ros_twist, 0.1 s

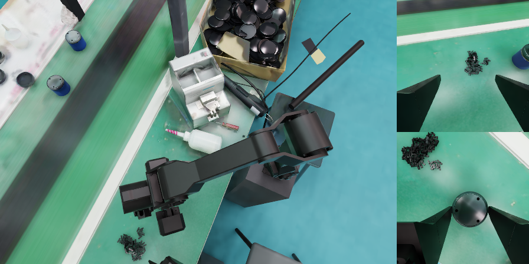R 266 0 59, 19 16 -97, 65 -76 0, 55. L 218 190 97, 67 -14 -73, -18 -98 1, 84. Camera 151 1 783, 14 -29 -95, -91 -42 0

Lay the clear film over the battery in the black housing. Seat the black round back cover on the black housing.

right_twist: {linear: {x: 0.007, y: -0.002, z: 0.022}, angular: {x: -0.02, y: -0.01, z: -0.02}}
right_gripper: {position: 0.069}
left_twist: {linear: {x: 0.000, y: 0.000, z: 0.000}, angular: {x: 0.00, y: 0.00, z: 0.00}}
left_gripper: {position: 0.086}
